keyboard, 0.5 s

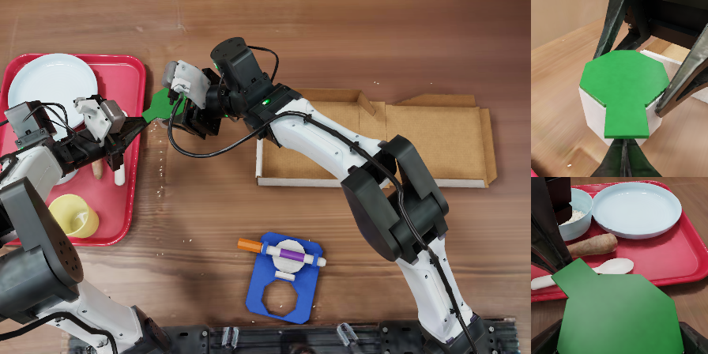R -172 778 370, -86 48 15, 17 0 98, 63. L -227 783 339, 78 30 55, 58 -1 -82, 0. Camera 905, -1 96 29, 100 1 0

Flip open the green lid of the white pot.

R> f2 w1 x11 L> d2 r19 w1
